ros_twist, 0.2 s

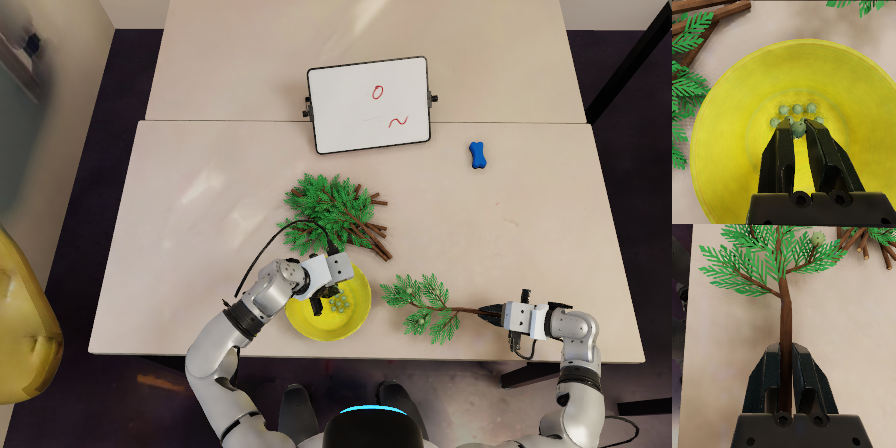R 283 -228 71, 26 79 -56, 96 -13 25, 9. L 323 65 78, 16 -50 -85, -94 -33 2, 11. Camera 59 41 1008, 40 3 -92, 3 -100 -1

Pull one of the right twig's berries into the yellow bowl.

right_twist: {linear: {x: 0.000, y: 0.000, z: 0.000}, angular: {x: 0.00, y: 0.00, z: 0.00}}
right_gripper: {position: 0.000}
left_twist: {linear: {x: 0.002, y: 0.024, z: -0.076}, angular: {x: 0.00, y: 0.01, z: 0.01}}
left_gripper: {position: 0.009}
